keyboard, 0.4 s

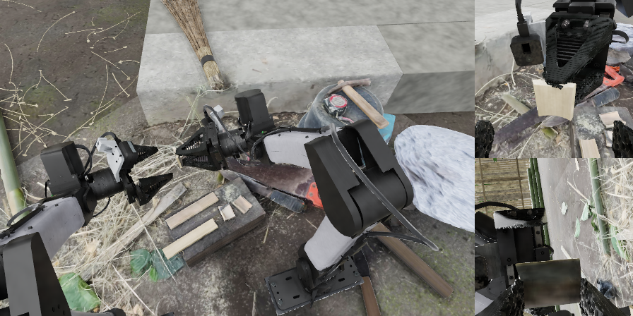R -119 572 392, -96 20 -18, 21 98 -3, 39. L -170 567 369, 84 17 52, 53 -1 -85, 81. Camera 795, 0 83 56, 100 0 0

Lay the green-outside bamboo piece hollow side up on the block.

R> a1 x4 L> d13 f5 w9 e4
